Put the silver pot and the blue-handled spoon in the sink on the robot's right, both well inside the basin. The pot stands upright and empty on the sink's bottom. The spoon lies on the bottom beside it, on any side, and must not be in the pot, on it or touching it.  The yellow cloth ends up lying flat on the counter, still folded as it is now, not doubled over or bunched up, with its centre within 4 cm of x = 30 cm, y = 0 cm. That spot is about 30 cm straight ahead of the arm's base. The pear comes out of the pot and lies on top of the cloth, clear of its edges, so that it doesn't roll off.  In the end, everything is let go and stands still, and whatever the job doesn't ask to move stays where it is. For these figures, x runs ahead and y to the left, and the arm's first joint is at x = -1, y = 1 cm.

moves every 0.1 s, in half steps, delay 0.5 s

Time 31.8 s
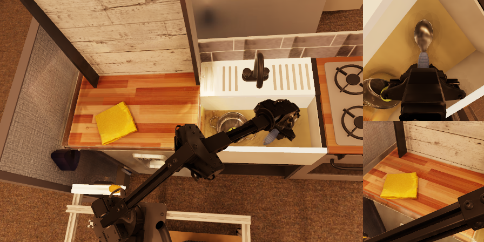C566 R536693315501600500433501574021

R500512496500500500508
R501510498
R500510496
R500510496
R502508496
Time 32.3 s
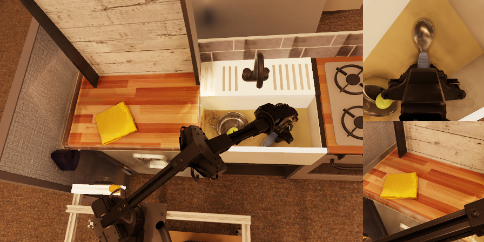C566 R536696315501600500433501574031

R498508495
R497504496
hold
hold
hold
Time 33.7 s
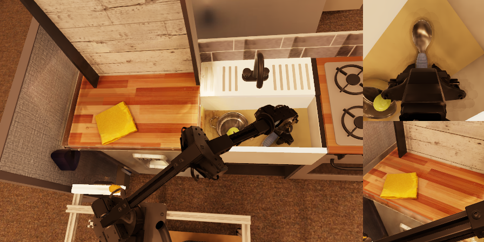C566 R536695314501600500433501574031

R373440526499508497500
R372452524501506498500
R369460520501506498500
R368464517501506498500
R364470518501506498500
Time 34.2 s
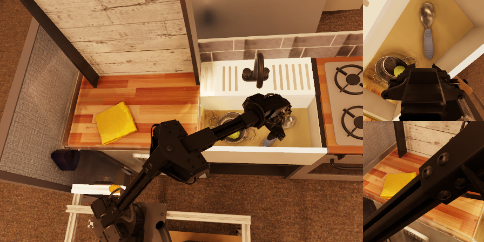C566 R521675314499600499441500581031

R362476517501508498500
R360484516500506500500
R360490516500504500500
R361496514499502497500
R362498512499498497500
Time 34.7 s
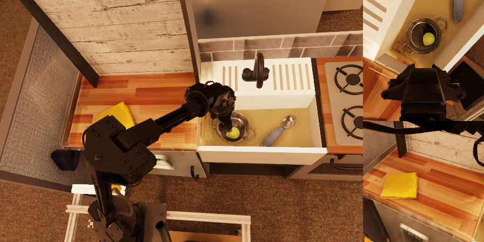C566 R490666318499600499452500588031

R358502511500494500500
R360504511500492500500
R364508507498490499500
R374510505501490498500
R400510501498490499500
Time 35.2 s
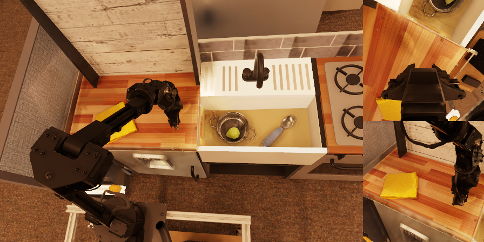C566 R458665321500600499462501593031

R423508499498490499500
R457514497
R478518499
R491512500
R494506499
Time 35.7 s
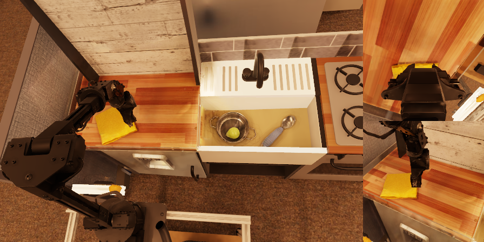C566 R430665324501600502459499591031

R494502499
R494500499
R495502497
R495502497
hold
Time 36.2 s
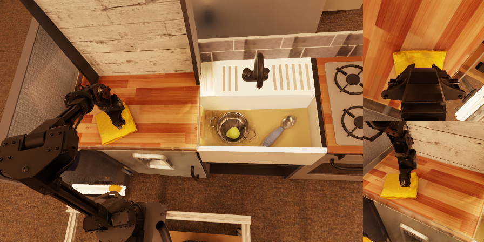C566 R425667324501600501458500591031

hold
hold
hold
R504516500
R507532499
R507532499
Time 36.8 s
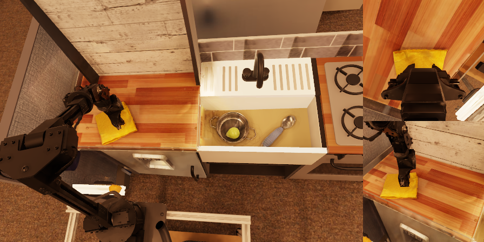C566 R425667323501600501457500590031

R506524496
R525514503
R545506508
R574502517
R602502524
R612502526498508499500
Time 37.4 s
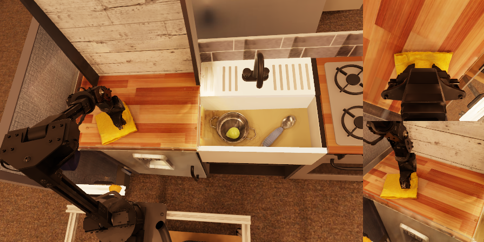C566 R424672325501600503457498590031

R608502524498508499500
R582504514496506500500
R560502508496506500500
R531490504
R513478501
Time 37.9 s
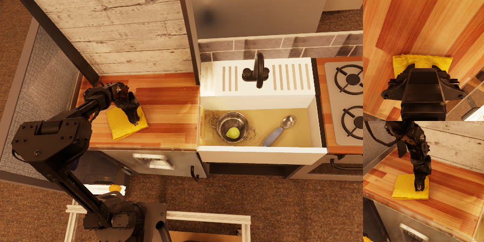C566 R439672330501600504455497589031

R504470502
R500464504
R501476503
R505484504
R505490503
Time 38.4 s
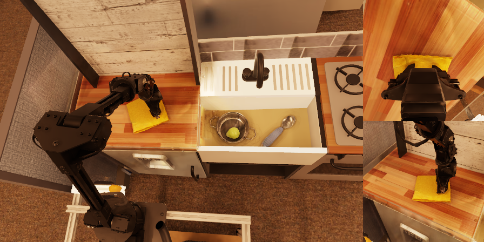C566 R450672332500600500458500591031

R504492502
R504492500
R504494502
R502496501
R502498501
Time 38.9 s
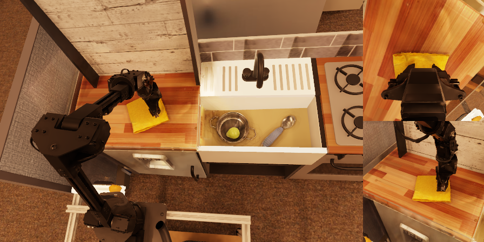C566 R450670331500600499458501591031

hold
hold
hold
R508492497500494500500
R516486494500486500500
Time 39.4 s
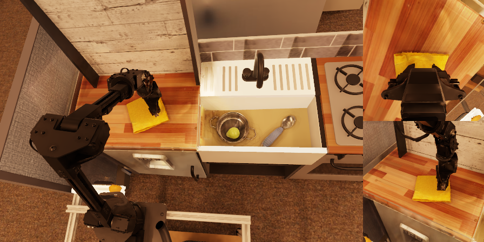C566 R450669332500600499458501591031

R551484491502476501515
R585486485502472501515
R617486478500474500509
R628484476501476498500
R636490473503468499500
R636500469500458500500
R633522467498450499500
R624548466497444501500
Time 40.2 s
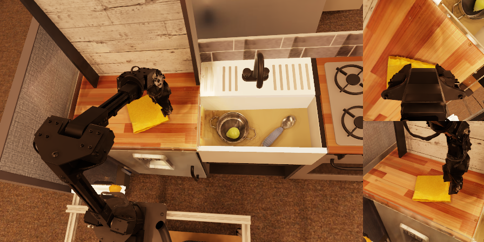C566 R463665329500600499436501577045

R600582465496444503500
R583604468497446501500
R551604476497464501500
R524596482497478501500
R509570491499486502500
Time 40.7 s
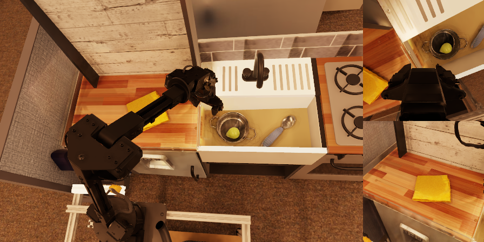C566 R494664325501600503407500538045

R503548495
R504524495
R505512498
R505508498
R505506498
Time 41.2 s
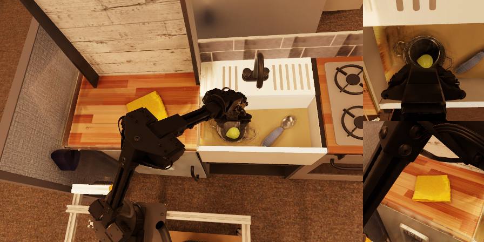C566 R504685319499600500400499506045

R503506499
R503508499
R503504499
hold
hold
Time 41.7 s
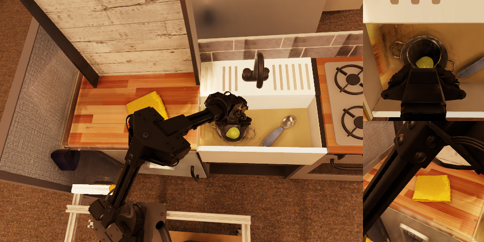C566 R505687319499600500400499506045

hold
R500514500
R499528502
R498538499
R499540497
R498530499
R499522497
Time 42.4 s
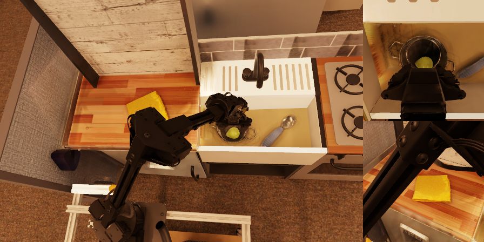C566 R506688319500600501400500506045

R500510500498498499460
R498504499498498499460
R498502499500500500463
R499500502500500500464
R498500499500500500464
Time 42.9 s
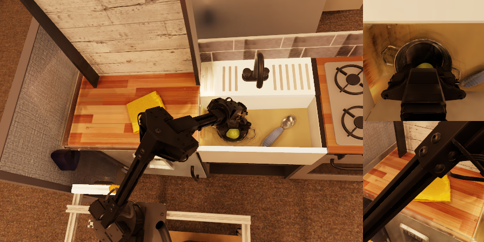C566 R505696319499600501400499506045

hold
R498488499
R498474499
R500454500
R498444499
R498446499
R494460499
R491482496
R491494496
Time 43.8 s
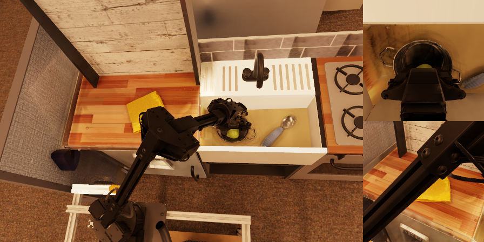C566 R506695320500600501400500506037

R491496496
R491496496
R491496496
R495498497
R496500498
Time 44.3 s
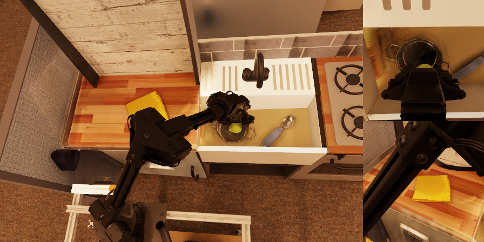C566 R507687320502600503400501507037

R498500499
hold
R495484502
R489470504
R475442510500496500490
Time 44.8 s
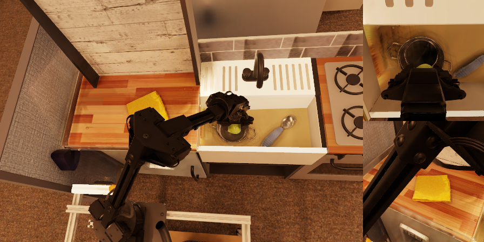C566 R506686320500600502400500507037

R463422518501492498490
R434410528501486498490
R412412532501480498490
R392430533501474498490
R381448532504474497490
R372474528503474499490
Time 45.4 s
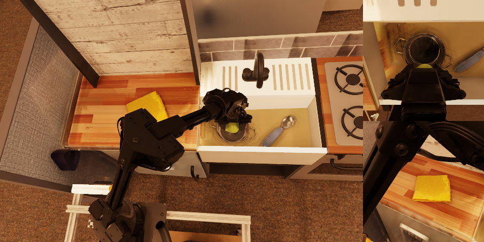C566 R503677320499600500400499505037

R368490526501474498490
R369510525501480498490
R367522524501482498490
R382524520503482499490
R397524516502482501490
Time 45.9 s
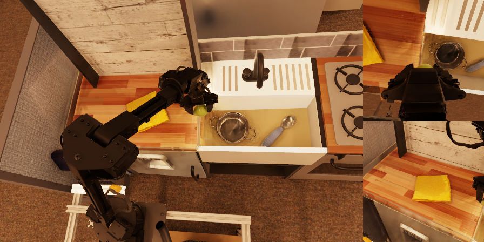C566 R477662326499600501401499488037

R429524511500486500490
R454522509501490498490
R478524505
R488532501
R496528500
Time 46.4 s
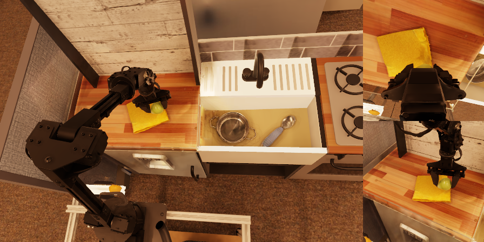C566 R449665330500600500403500476037

R496522498
R497514501500500500514
R497508501500500500512
R498506504500500500510
R498506504
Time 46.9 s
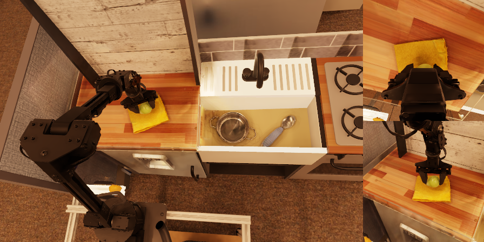C566 R443669331500600501404500472037

R498506504
R496504503
R498504504
R498502504
hold
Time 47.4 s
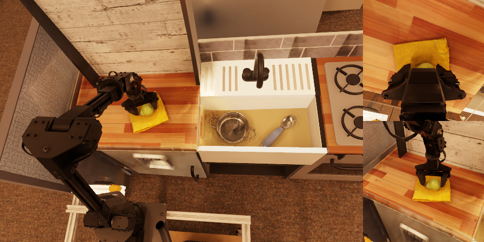C566 R443670331500600501404500472047

hold
hold
R500486500
R500470500
R499442497
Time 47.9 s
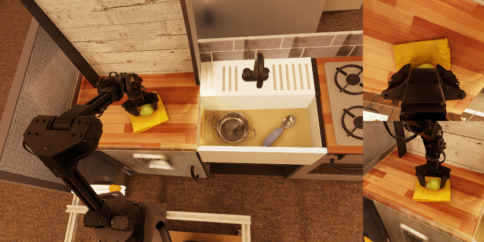C566 R443670330500600501404500472047

R501422494
R499412488
R498418477
R499440475
R498460477
R499480484
R499494488
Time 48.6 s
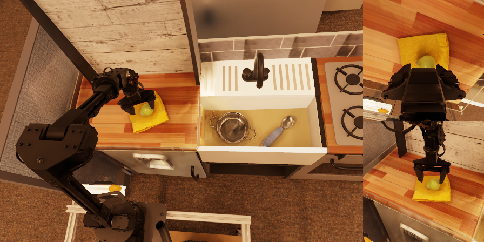C566 R443660328500600498404499472047

R500498491
R500498491
R501498494
R501498494
R499500493
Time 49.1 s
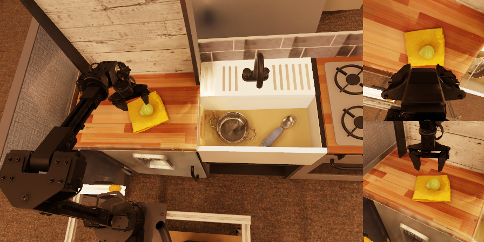C566 R442651326500600502404500472047

R502498496
R501498498
hold
hold
hold
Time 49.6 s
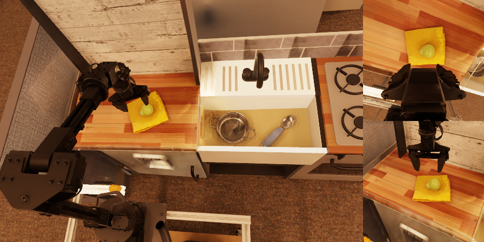C566 R442651325500600501404500472047

hold
hold
hold
hold
hold
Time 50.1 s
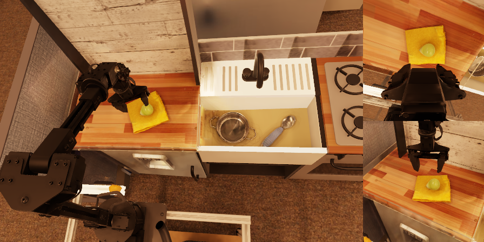C566 R442651325500600501404500472047

hold
hold
hold
hold
hold
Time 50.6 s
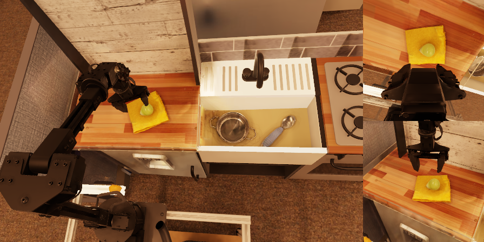C566 R442651325500600501404500472047

done
